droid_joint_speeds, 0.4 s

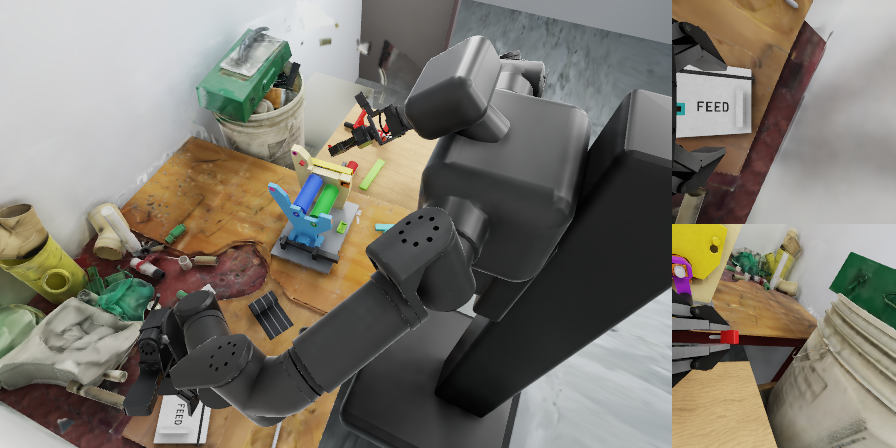R joints 8 -59 20 -90 -96 15 20, 427 -322 71, 71 57 -41, 9 -65 -75, 16. L joints -66 58 -98 -84 162 -65 74, 397 531 84, -17 48 -86, 89 44 7, 85. Camera -1 540 1028, 25 -52 -82, -90 -44 0

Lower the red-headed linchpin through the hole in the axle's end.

[-0.15, 0.04, 0.15, 0.21, 0.58, -0.24, 0.65, 1.00, 0.00, 0.00, 0.00, 0.00, 0.00, 0.00, 0.00, 0.21]
